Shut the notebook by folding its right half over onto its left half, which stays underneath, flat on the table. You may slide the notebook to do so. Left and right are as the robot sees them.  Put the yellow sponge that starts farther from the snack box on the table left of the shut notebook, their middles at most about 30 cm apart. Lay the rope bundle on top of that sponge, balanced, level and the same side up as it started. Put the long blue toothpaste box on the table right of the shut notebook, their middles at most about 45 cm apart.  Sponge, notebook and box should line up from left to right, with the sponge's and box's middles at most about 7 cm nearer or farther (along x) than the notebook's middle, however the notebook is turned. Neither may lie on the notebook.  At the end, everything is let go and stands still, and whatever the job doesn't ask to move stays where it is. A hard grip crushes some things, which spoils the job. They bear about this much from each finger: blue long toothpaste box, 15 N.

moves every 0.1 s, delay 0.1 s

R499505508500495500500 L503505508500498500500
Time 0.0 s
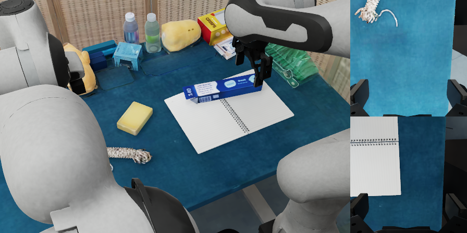C549 R546686443501600498540498408085e594600336 L432684396500600501540501408085e479601286

R498511516500491500500 L507511515500496500500
R496522533500481500500 L514522531500492500500
R495533547499474500500 L521534545499489499500
R494543559498468498500 L527544556498487499500
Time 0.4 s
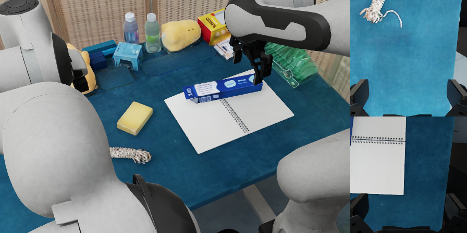C549 R545687447499600501549501413085e593599339 L433685399499600503544503410085e478600289

R492548566497466497500 L529550561497485498500
R490550569497464497500 L529551564497485497500
R489550571498463497500 L528549566498484497500
R490549571498463497500 L527548567498484497500
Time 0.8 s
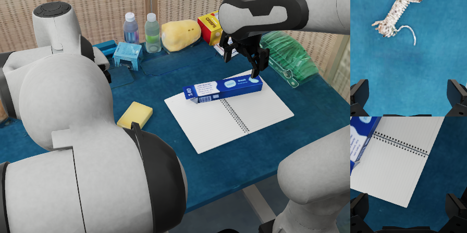C549 R544698463498600501575502434085e587594358 L441698414497600502556503417085e474595305

R490548570499463497500 L528547567498484497500
R490547570499463497500 L528547567498484497500
R489547569499463498500 L527547566498484497500
R487548569499464499500 L525548566498485498500
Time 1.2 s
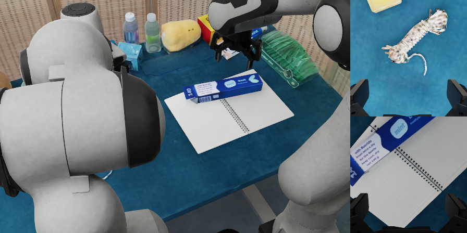C549 R542711482500600501594500467085e577594381 L450710432499600501569502428085e468593326

R486548569499464500500 L525548566499485499500
R487549570499464500500 L525549567499485500500
R488549570499464500500 L526549567499485500500
R489551568499466500500 L525550564499485500500
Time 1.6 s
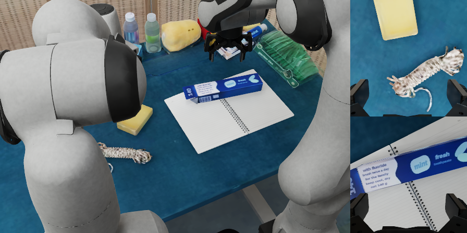C549 R540723500501600501600499504085e568601400 L457722449500600501579501439085e461598347

R489552565499468501500 L524551562499486500500
R489555554499474501500 L517554552499489500500
R489557543498480502500 L511557542499491500500
R490556529499487502500 L504553529499494501500
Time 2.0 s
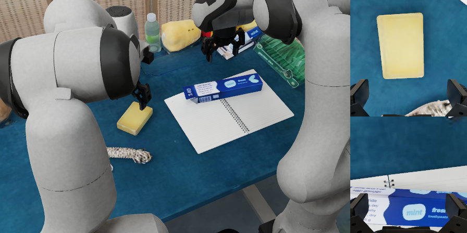C549 R539736516502600501594498534085e562612417 L465735464501600500587499450085e458607365

R491555519499492502500 L500548519500496501500
R493548512499496502500 L498532512
R494542507499498503500 L497517508
R495528506500499503500 L497506506
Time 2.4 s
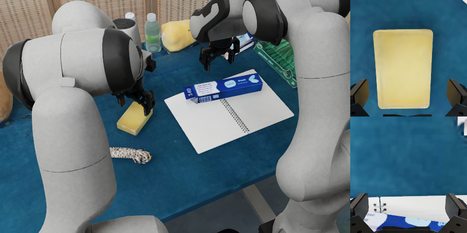C549 R538750521503600500591498542085e560621426 L466748469502600499589498454085e457615375

R495517505 L497501506
R496509505 L498501505
R495505504 L498502503
R495504504 L498503502
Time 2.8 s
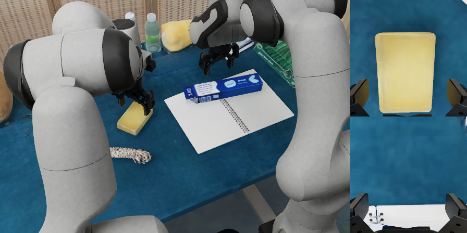C549 R537755522502600501591498542085e559624428 L466749470502600500589498454085e457616376

R496505502 L497503501
R496506502 L497503501
R496506501 L497503501
R496506501 L497503501
R496506501 L497503501
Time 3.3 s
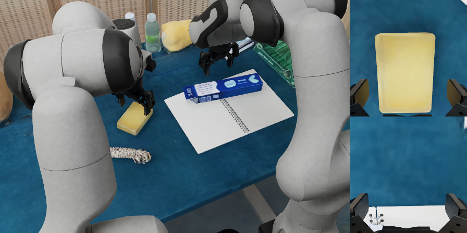C549 R537755522502600501591498542085e559624428 L466749470502600500589498454085e457616376

R496506501 L498503501
R496506501 L499503502
R497506502 L500502502
R498505502 L500502502
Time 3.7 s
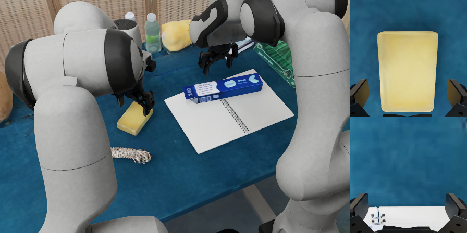C549 R537755522501600500590499543085e560624428 L466749470500600500589500454085e457616376

R499504502 L500502502
R499502502 L500502502
R499501502 L500502502
R499501502 L500502502
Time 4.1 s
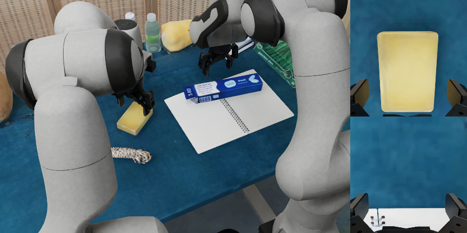C549 R537756522500600500590500543085e560625429 L466749470500600500589500454085e457616376

R499501502 L500502501
R499501501
R499501501
hold
hold
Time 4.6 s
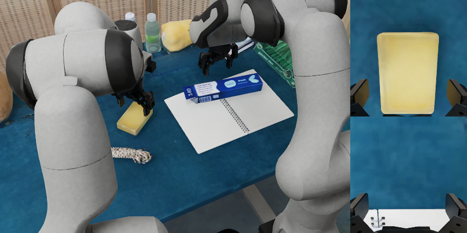C549 R536756522500600500590500543085e560625429 L466749470500600500589500454085e457616376

hold
R499504501
R498510501
R499515501
R499519501
R500520501
R500519501
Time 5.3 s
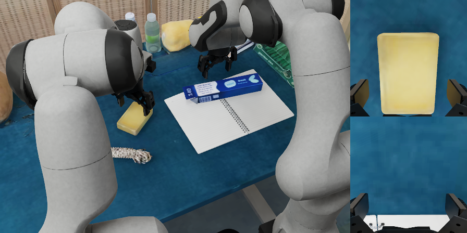C549 R536760522500600500590500543085e559627430 L466749470500600500589500454085e457616376

R500514502
R499510502
R501508497
R503508493
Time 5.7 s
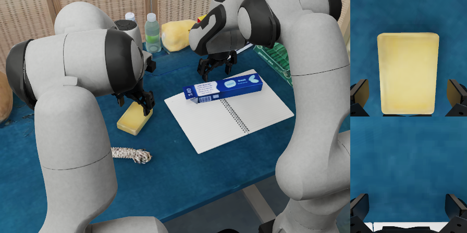C549 R536763522500600500590500543085e559629432 L466749470500600500589500454085e457616376

R506508488
R508509484
R511508478500501500500
R515507472499503499500
R518507466498504499500
R522506461497505498500
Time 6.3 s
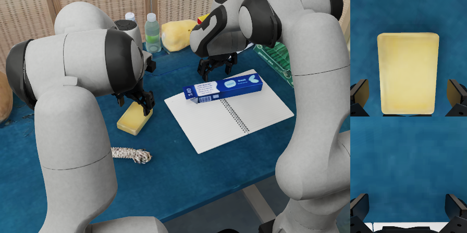C549 R536763522499600503591500542085e560628431 L466749470500600500589500454085e457616376

R524507455496506498500
R525508452496506498500
R525507451496506498500
R525505449495507498500e506479484
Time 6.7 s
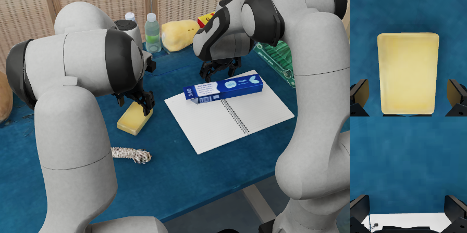C549 R539764519498600504592500540085e561626430 L466749470500600500589500454085e457616376

R527506443495508498500
R528505441495508497500
R525505445495507497500
R522501450496507497500
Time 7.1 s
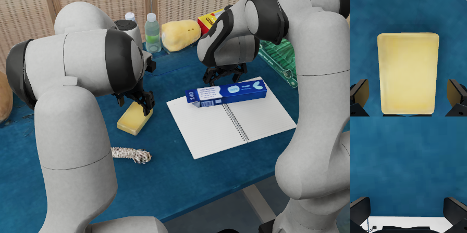C549 R543765512498600503594501535085e562623428 L466749470500600500589500454085e457616376

R520501453497507498500
R519501455497507498500
R519500455497507498500
R519498455497507498500
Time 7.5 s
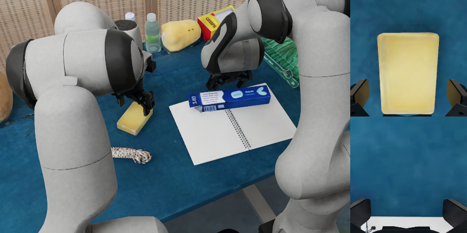C549 R546766505498600502595501531085e563620426 L466749470500600500589500454085e457616376

R518499455497507498500
R518500455497507498500
R517502455497507498500
R517502454497507498500
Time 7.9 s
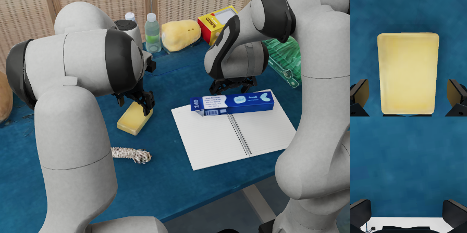C549 R549766498498600502596501526085e563618424 L466749470500600500589500454085e457616376

R517502454497507498500
R516502454497506498500
R516502454498506498500
R515502453497507498500
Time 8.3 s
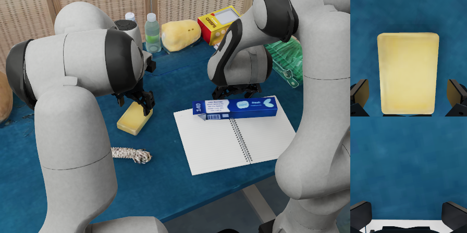C549 R551767493498600503598501522085e564616422 L466749470500600500589500454085e457616376

R515504451497507498500
R514505450496507498500
R512506454496506498500
R511508454495505498500
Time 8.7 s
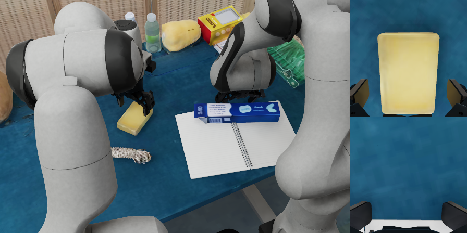C549 R553767488498600504598501518085e565614420 L466749470500600500589500454085e457616376

R510508455495504498500
R510508455494504498500
R509507455494503498500e502492491
R509507453494503498500
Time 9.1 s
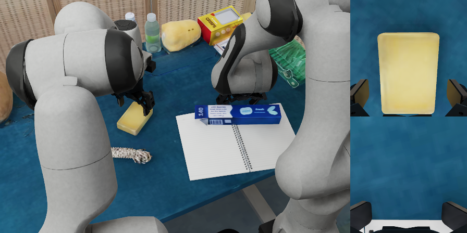C549 R554767486498600505599501516085e565614420 L466749470500600500589500454085e457616376

R509507451494503498500
R509505449494502498500e503490488
R509506448494502498500
R508505452494502498500
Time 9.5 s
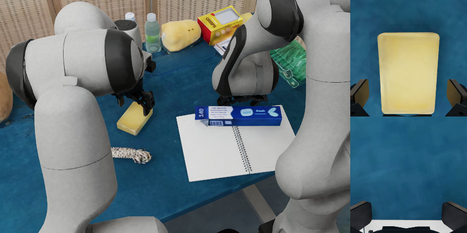C549 R555767484499600505599501515085e565613419 L466749470500600500589500454085e457616376

R507507458494502498500
R506509459494501498500e502493492
R506510458494501498500
R500500500500500500500
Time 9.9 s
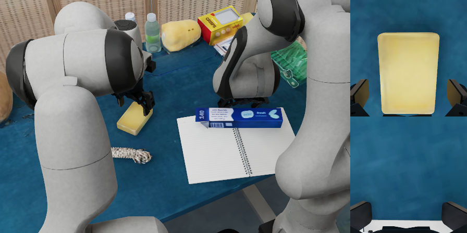C549 R555768482499600506599500514085e565612418 L466749470500600500589500454085e457616376

hold
R500499500
R500498499
R500497499
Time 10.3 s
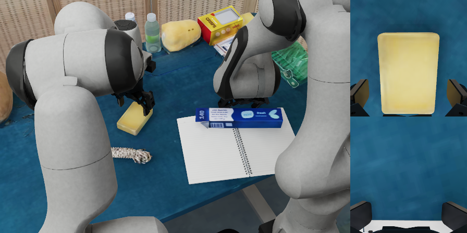C549 R555767482498600506599501514085e566612418 L466749470500600500589500454085e457616376

R500497498
R500496498
R500496497
R500496497
R500496497
R500496497
R500496497
R500496497
R500496497
R500496497
R500496497
R500486497
R500475497
R500460497
R501448495
R502440492
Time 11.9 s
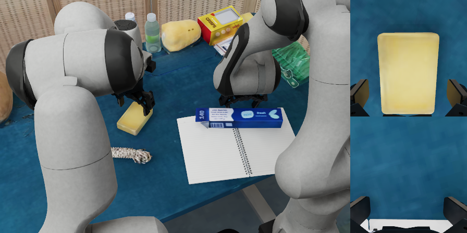C549 R555763484497600507599502514085e567610415 L466749470500600500589500454085e457616376

R503436489
R503435482499493498500
R503435476499487497500
R504450469498475497500
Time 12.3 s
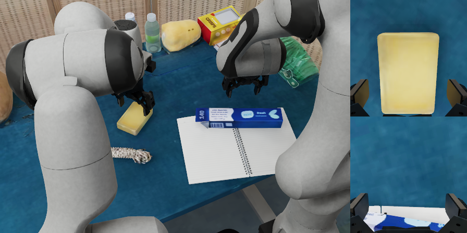C549 R554747486497600507598502518085e570602404 L466749470500600500589500454085e457616376

R505464464498466496500
R506478462498460496500
R506488462498458495500
R505491463497458495500
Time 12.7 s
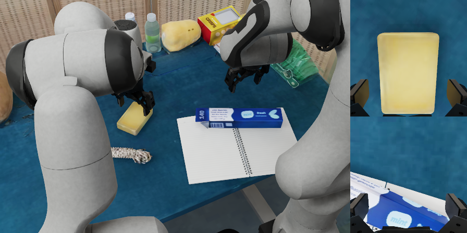C549 R554736482496600506588501548085e574597394 L466749470500600500589500454085e457616376

R504491464497457495500
R503490465498457496500
R502488465498457496500
R503488464498456496500
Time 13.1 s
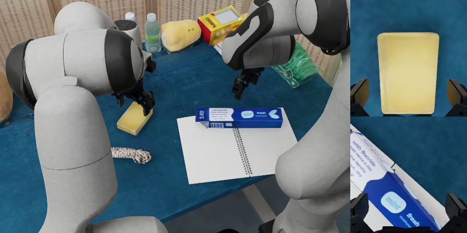C549 R555735476497600503560500580085e575596390 L466749470500600500589500454085e457616376

R503488463498456496500
R503500465498459496500
R503513466499463496500
R504524471499474496500
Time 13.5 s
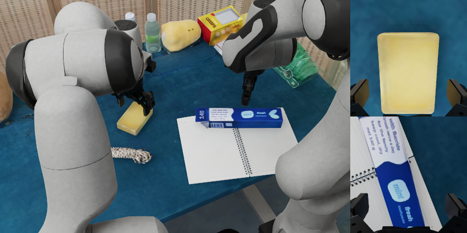C549 R554734471498600501521500598085e576595386 L466749470500600500589500454085e457616376

R504532478500484497500
R503526484500491497500
R503519489499495497500
R502511491499497498500
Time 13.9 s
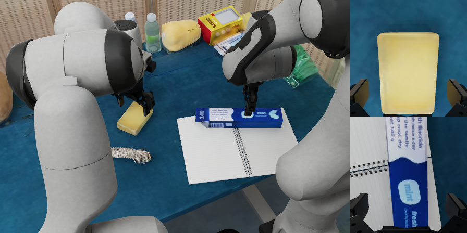C549 R555740467499600501505499600085e575595387 L466749470500600500589500454085e457616376

R502505493500497498500
R501503494
R501502494
R502503493
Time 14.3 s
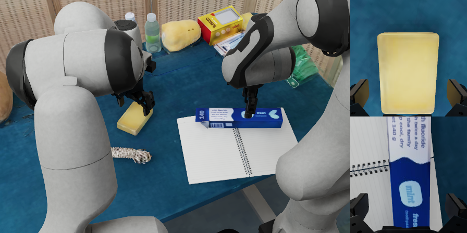C549 R555742466499600500504500600085e575596389 L466749470500600500589500454085e457616376

R502503493
R502503493
R502503493
R502503493
R502503493
R502502494
R501501495
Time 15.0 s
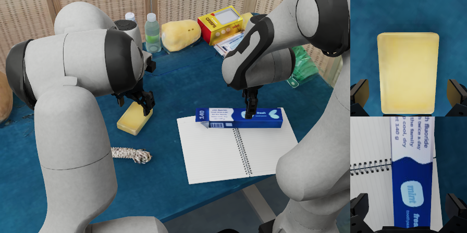C549 R555742465500600500501500600085e575596389 L466749470500600500589500454085e457616376

R501500498
hold
hold
hold
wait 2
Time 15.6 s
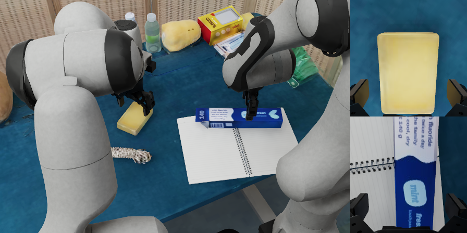C549 R555743465501600500501500600085e575596389 L466749470500600500589500454085e457616376

hold
hold
hold
hold
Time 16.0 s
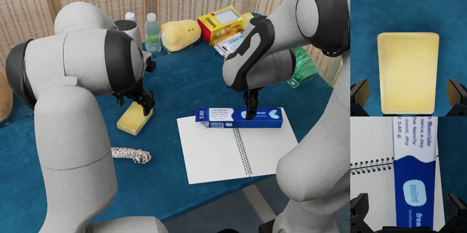C549 R555743465501600500502500600085e575596389 L466749470500600500589500454085e457616376

hold
R500503503 L500504501
R500507507499499500500 L500508501
R500514508 L500513501
R500520509 L500517502
R500525508 L500520503
R500528508 L500522505
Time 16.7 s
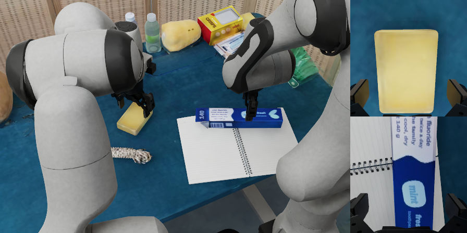C549 R556745465501600501502499600085e574596391 L466751469500600499589499454085e457617377

R500523508 L500519507
R499521508 L499518507
R498518508 L499517508
R498517508 L498516509
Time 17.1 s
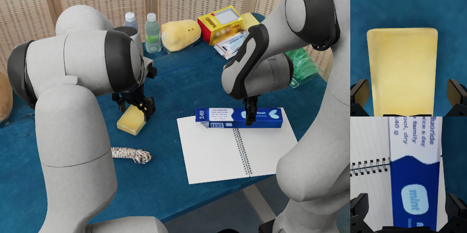C549 R556750465502600500502500600085e572598396 L466755468501600498588499453085e457618378

R497514507 L498514509
R497514507 L498514509
R497514507 L498514509
R496515507 L498514510
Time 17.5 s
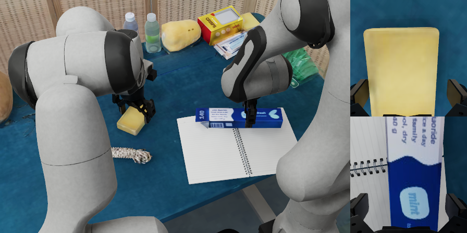C549 R556753465502600501502499600085e571600399 L466757468501600498588498453085e457619379

R496516507 L498515510
R496513506 L498513510
R496511506 L499512510
R495508506 L499511510
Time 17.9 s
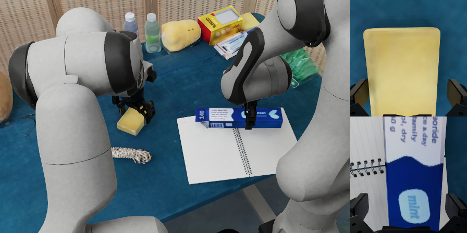C549 R557755466502600501501499600085e570601401 L466758468501600498588498453085e456620380

R495506506 L499510510
R495505506 L499509510
R495506506 L499508511
R495506506 L499508511
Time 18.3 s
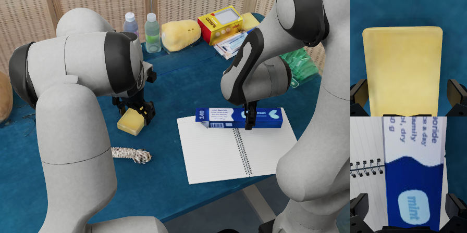C549 R557756466502600500501500600085e570601402 L466759468501600498588498453085e456620380

R496506505 L499508511
R498505504 L499508511
R499505504 L499508511
R499504504 L499508510
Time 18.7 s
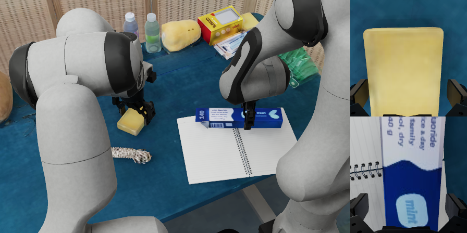C549 R556756466502600500501500600085e569601402 L466759468501600498588498453085e456620380

R499504504 L500506508
R499504504 L501504505
R499504504 L501501502
R499504504
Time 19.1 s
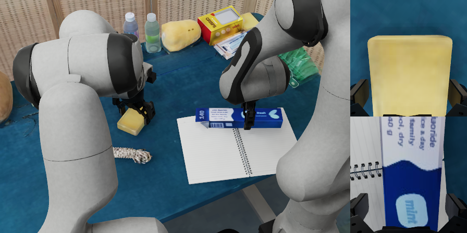C549 R556756466502600500501500600085e569602403 L466761470500600500589499454085e457623382

R499504503 L499497499
R500503502 L499496499
R500502501 L499497498
L499497498
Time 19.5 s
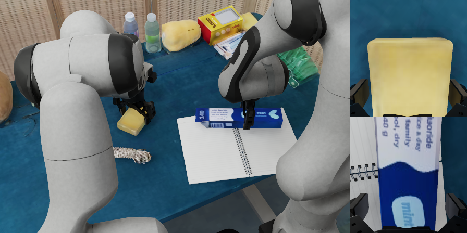C549 R556757467501600500501500600085e569602404 L466761471500600500589500454085e457623382

L499497498
L500497498
L500497498
L500497498
L500497497
L499497497
R500499499500500501466 L499497497500500500465
R500499499500500501466 L499497497500500500465
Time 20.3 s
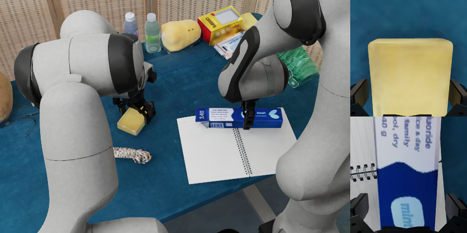C549 R556757467501600500501500600084e569602404 L466761471500600500589500454084e457623382

R500499499500500500468 L499497497500500500467
R500499500500500500484 L499497497500500500479
L499497497500500500481
L500497497500500500481
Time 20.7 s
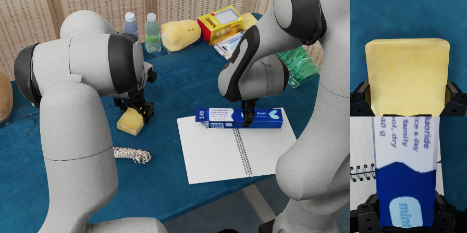C549 R556757467500600499501501600051e569602404 L466761471500600500589500454069e457623382

L500497497500500500481
L500497497
L500497497
L500497497
L500497497
L500497497
R500489499 L500487497
R500479499 L500477497
R501464499 L500463496
R502450499 L500452493
R516443503501503499500 L503449476498504500490
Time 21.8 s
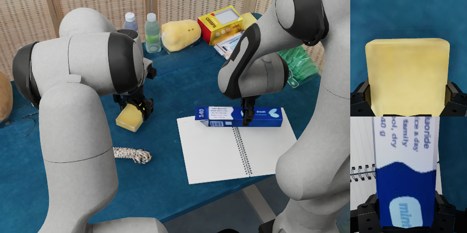C549 R555754468500600498501502600051e570601401 L465756472499600502589501454069e458620380

R530441505502507499500 L506451461497507499490
R551455510502512499500 L510466439497512498490
R566471512501516498500 L511480423497516497490
R576486514500519498500 L510491413497518497490
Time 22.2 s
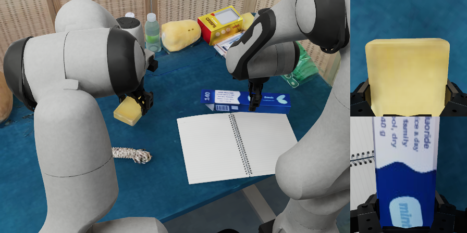C549 R562740471498600500508500600051e576596391 L466744465497600501585503448069e459611370

R579495515499519498500 L509496411499519497490
R578498518499519498500 L509497412499519497490
R576500521499518498500 L509495414500519498490
R575502523499518498500 L508494416500519498490
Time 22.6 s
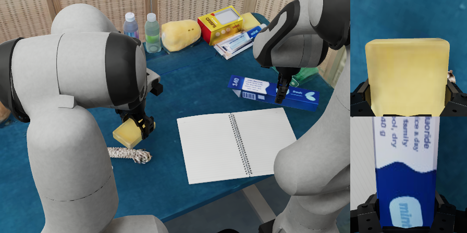C549 R584737476498600501528500596051e581596390 L469744441499600499575500433069e461602357

R574504524498519498500 L507493418501519499490
R566513522498517499500 L506497422501518499490
R559522520498515499500 L505501427502518499490
R540533514498510499500 L503513446502513500490
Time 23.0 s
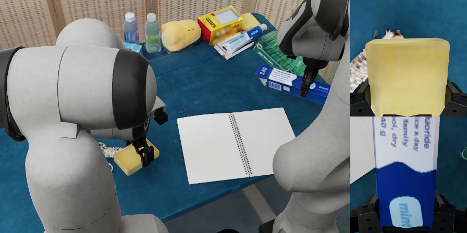C549 R605737482499600501545499589051e584598396 L472744418500600498561499421069e466596343

R525541510498506499500 L502524463501510500490
R512543507499503499500 L503530481501506499490
R506542506 L503534494500504499490
R503534506 L502533502
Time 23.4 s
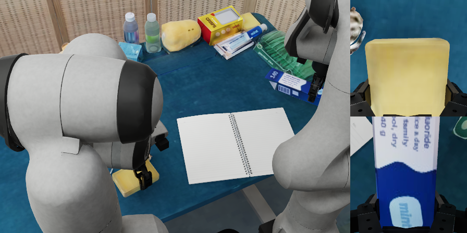C549 R613747483499600499551501586051e584603406 L472749405498600501553502415069e467595339

R503527505 L501532505498500497490
R504521506 L501529506498500497490
R505517505 L502526508
R505511505 L503520510
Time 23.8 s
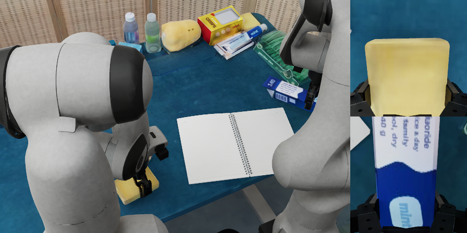C549 R612755483500600498552502586051e584607413 L471756403499600501552501415069e464597347

R505507505 L504514510
R504504505 L504510510
R504502505 L503507509
R503502504 L502506509
